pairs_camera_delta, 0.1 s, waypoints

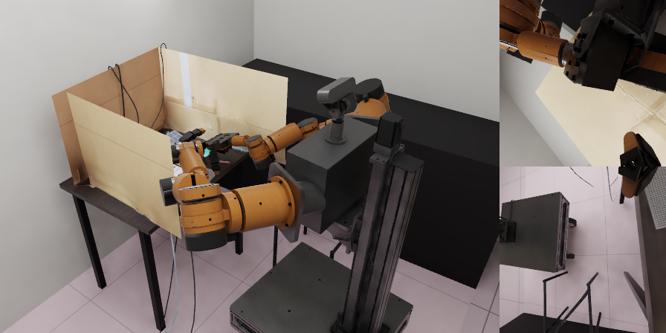R -165 1 2182, 6 96 26, 12 26 -96, 150, tips -94 -45 167, -184 -207 115, -161 -230 108, -37 -90 43, -19 -109 35. L -222 -124 2142, 60 -69 41, 14 59 79, 151, tips -95 47 167, -184 208 114, -160 229 103, -37 91 41, -19 109 34. Base. Camera 1267, 0 -83 -56

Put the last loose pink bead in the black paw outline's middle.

R: position x=+1 y=-1 z=+0 rotation rx=+0.1 ry=+0.0 rz=+0.1 thumb thumb_x=+0 thumb_y=+0 thumb_z=+0 index index_x=+1 index_y=+0 index_z=+1 middle middle_x=+0 middle_y=+0 middle_z=+0 ring ring_x=-1 ring_y=+0 ring_z=-1 little little_x=+0 little_y=+0 little_z=-1 | L: rotation rx=+0.0 ry=-0.1 rz=+0.0 thumb thumb_x=+1 thumb_y=-1 thumb_z=+0 index index_x=+1 index_y=-1 index_z=+1 ring ring_x=+0 ring_y=+0 ring_z=+0 little little_x=+0 little_y=+0 little_z=-1 | base forward=-3 left=-1 turn_left=+0.2
